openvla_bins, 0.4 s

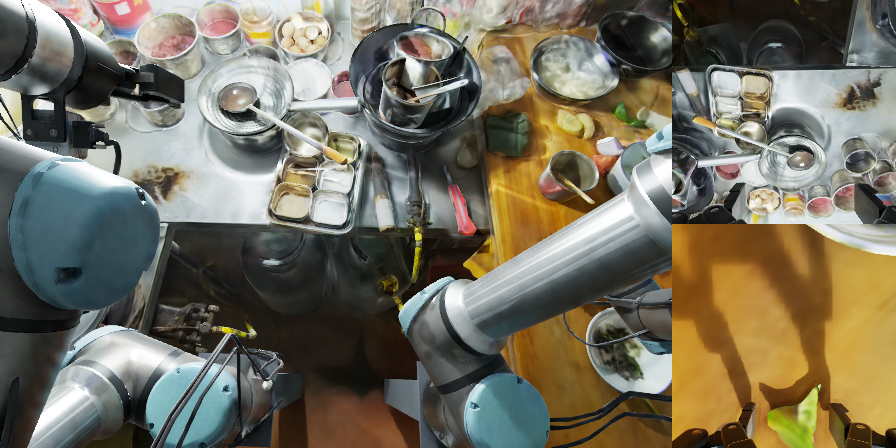R 562 109 931, 1 38 92, -78 58 -23, 63. L -251 -163 487, 2 -10 99, -100 -4 1, 87. Camera 988, -1 -38 -93

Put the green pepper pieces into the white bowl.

128 128 128 128 128 128 120 128 128 128 128 128 128 254
